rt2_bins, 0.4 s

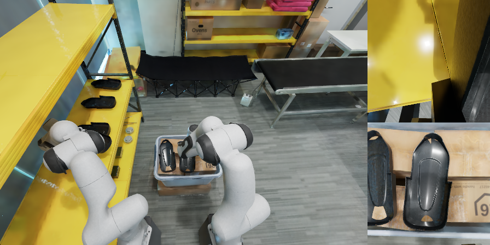R 494 -95 79, 8 1 -100, 7 -100 -1, 43. L 482 634 132, -15 -51 -85, 96 -28 0, 4. Camera -124 2 1157, 63 -3 -78, -3 -100 2

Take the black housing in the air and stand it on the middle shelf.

0 132 106 114 127 130 105 116 69 191 128 129 128 160 255
